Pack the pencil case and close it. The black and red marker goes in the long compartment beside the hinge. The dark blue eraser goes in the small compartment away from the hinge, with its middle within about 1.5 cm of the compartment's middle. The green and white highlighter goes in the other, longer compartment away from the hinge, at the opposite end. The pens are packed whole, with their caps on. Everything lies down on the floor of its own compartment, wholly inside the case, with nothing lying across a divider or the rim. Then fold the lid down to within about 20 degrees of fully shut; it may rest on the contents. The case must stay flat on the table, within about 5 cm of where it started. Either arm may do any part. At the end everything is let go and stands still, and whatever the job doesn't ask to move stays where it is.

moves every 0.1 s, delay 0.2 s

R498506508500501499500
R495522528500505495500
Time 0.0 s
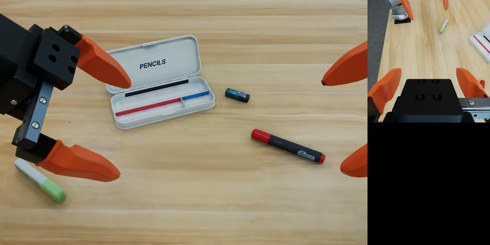C545 R526548298426567510483496402091 L484556305566575510503484599091

R494546554499509490500
R499568573497512487500
R510586582496514485500
R522597580495514483500
R533600570494514483500
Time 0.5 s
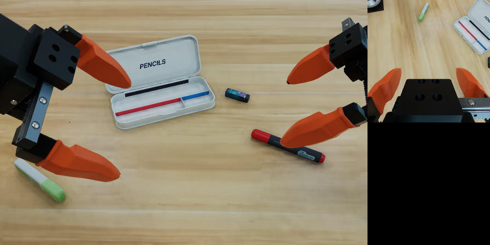C545 R525568322438576519470498405091 L484556305566575510503484599091

R539592554494512486500
R537574536494509489500
R525547520495506493500
R511520507498503497500
R503505502
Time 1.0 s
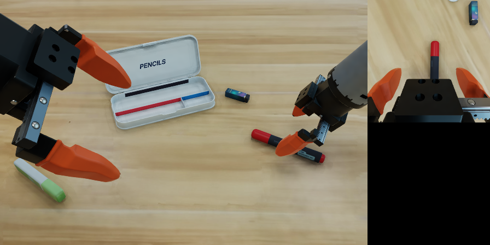C545 R540608350461589522452500412091 L484556305566575510503484599091

hold
hold
hold
R499505501500500500460
R498510501500500500460
R499512499499500500460
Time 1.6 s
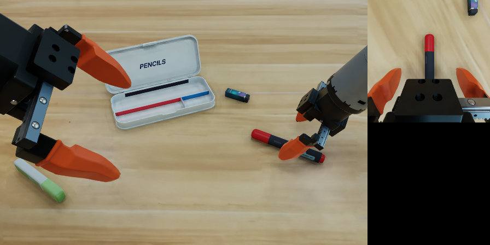C545 R542613352464591521450500413084 L484556305566575510503484599091

R499510498499500500478
R500509499500500500490
R500507499
R500506499
R500505499
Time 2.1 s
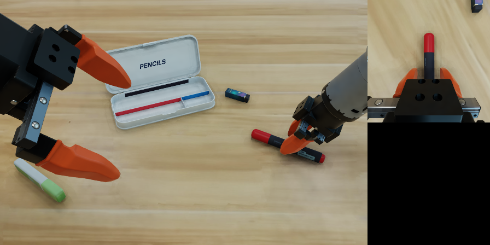C545 R542618352463591521450500413037 L484556305566575510503484599091

R500503499499500500463
R500501499500500500463
R500501499500500500478
R500501499500500500483
R500500499500500500483
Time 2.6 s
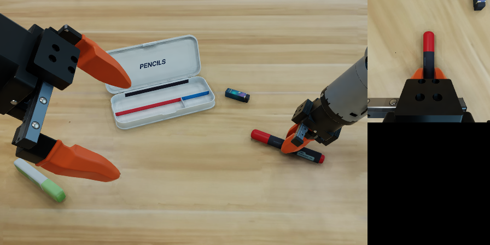C545 R542619352463591521450500413018 L484556305566575510503484599091

R500500499500500500483
R499495500
R498489501
R497484503
R496483504
R497487503
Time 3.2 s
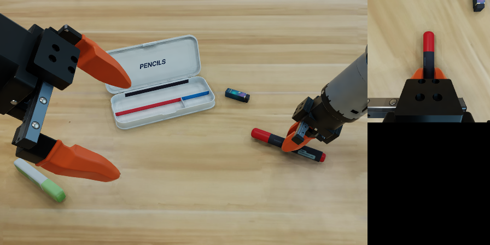C545 R541617351464591521450500413018 L484556305566575510503484599091

R498493502
R499497501
R499498501
R499498502
hold
hold
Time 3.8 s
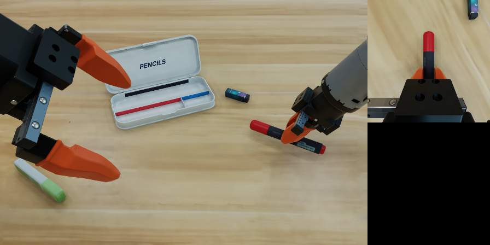C545 R540613352463591521450500413018 L484556305566575510503484599091

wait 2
R498499503500498500490
R490498511502495500490
R479498521505491499490
R467498528508486499490
R458498534510483500490
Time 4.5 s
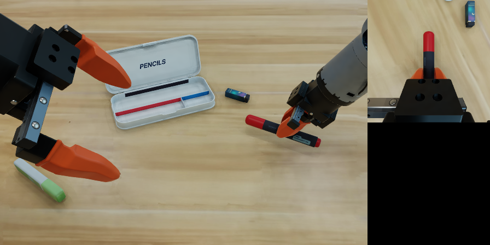C545 R538612356463590522455503411018 L484556305566575510503484599091

R452498537511481499490
R447499537513479499490
R444500535514478499490
R444502531513479499490
R445503526513480499490
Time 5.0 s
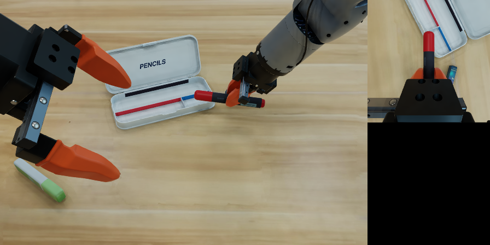C545 R515609375456586527487524404018 L484556305566575510503484599091

R449505521513481499490
R454505516512483499490
R462505511510486499490
R472505506507489499490
R484504503504494499490
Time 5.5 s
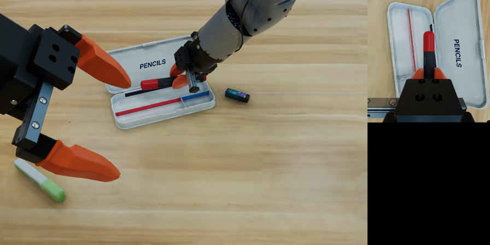C545 R489609387448580531519546413018 L484556305566575510503484599091

R493503501
R498502500
R500502500
hold
hold
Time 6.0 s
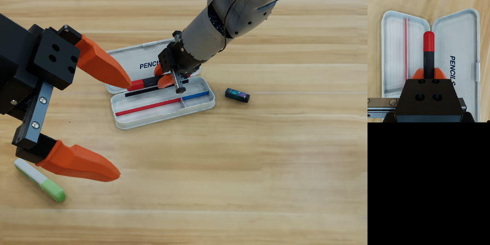C545 R484610389446578531526550418018 L484556305566575510503484599091

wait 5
R500506499
R499511499
R500513499
R499507499
R499506499
